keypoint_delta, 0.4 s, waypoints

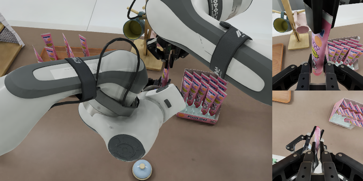R 86 510 447, -2 100 2, 100 2 8, 12. L 83 607 455, 31 49 82, 93 3 -37, 24. Camera 851, -1 82 57, 100 1 0

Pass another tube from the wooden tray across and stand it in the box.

R499500500513500502489500500 L500500500483500506517500493
